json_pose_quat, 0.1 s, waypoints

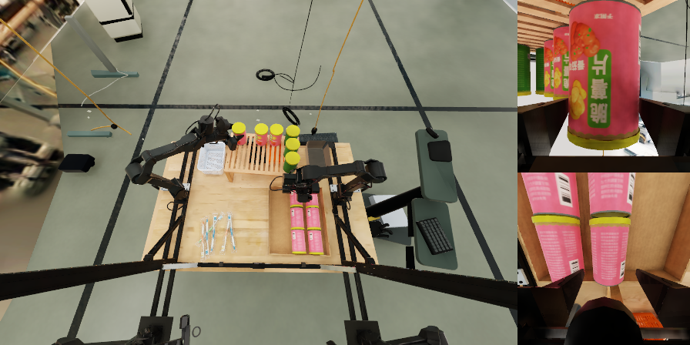R 9 -207 93, 0 0 -100, 1 100 0, 79. L 274 113 275, 48 -81 -35, 86 51 0, 69. Camera -287 -8 1014, 40 2 -91, 1 -100 -1
{"right": {"position": [0.009, -0.207, 0.093], "rotation": [0.001, -0.007, -1.000, -0.002], "gripper": 0.079}, "left": {"position": [0.274, 0.113, 0.275], "rotation": [0.495, 0.407, 0.714, -0.282], "gripper": 0.069}}

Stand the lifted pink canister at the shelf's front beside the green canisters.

{"right": {"position": [0.009, -0.207, 0.068], "rotation": [0.000, -0.008, -1.000, -0.003], "gripper": 0.080}, "left": {"position": [0.289, 0.093, 0.265], "rotation": [0.496, 0.406, 0.715, -0.279], "gripper": 0.058}}
